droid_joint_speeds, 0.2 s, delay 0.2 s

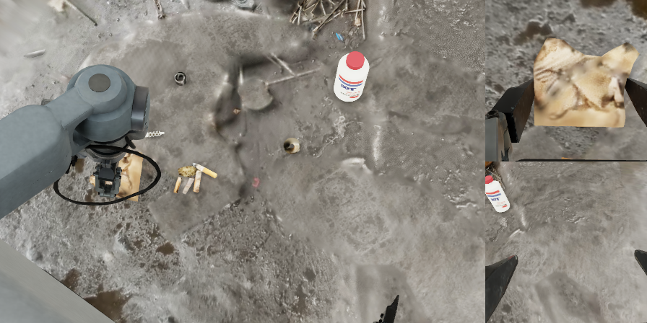R joints -119 62 48 116 28 -9 -11, 299 -357 243, 80 11 -59, 14 -99 0, 101. L joints 73 -87 -17 -89 -92 -43 -83, 240 162 24, -12 7 -99, 87 48 -7, 76. Camera 129 -176 1115, 22 15 -96, 56 -83 0

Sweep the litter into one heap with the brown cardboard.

[0.00, 0.00, 0.00, 0.00, 0.00, 0.00, 0.00, 0.00, -0.01, -0.02, -0.02, 0.10, -0.06, 0.03, 0.11, 0.65]
